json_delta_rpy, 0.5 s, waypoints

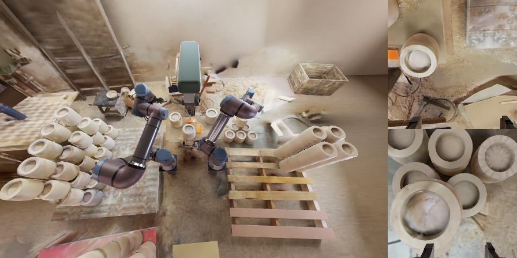R 598 -580 353, 0 1 -100, -12 99 1, 60. L 382 298 750, 48 2 -88, -1 100 2, 88. Camera -340 -8 1534, 51 -1 -86, -1 -100 0

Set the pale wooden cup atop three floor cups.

{"right": {"position": {"x": -13.7, "y": 228.8, "z": 98.9}, "rotation": {"roll": 0.0, "pitch": 0.0, "yaw": 15.4}}}
